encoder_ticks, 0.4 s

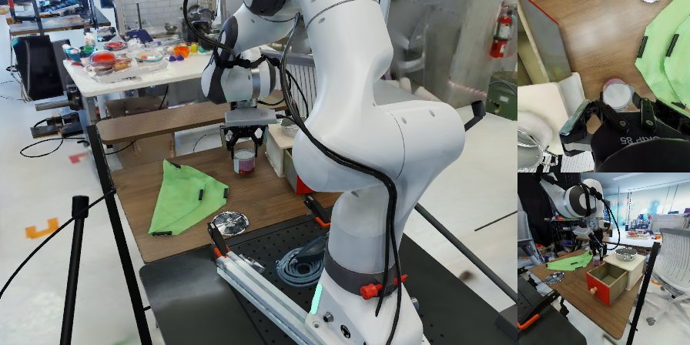R joints -3 43 -2 -103 2 147 7, 648 -60 64, 2 0 -100, 26 97 1, 65. Camera -445 389 743, 77 -35 -53, -41 -91 0
2010,2538,2020,876,2071,3723,2128,65

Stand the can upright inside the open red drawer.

1999,2341,2007,754,2070,3639,2094,30
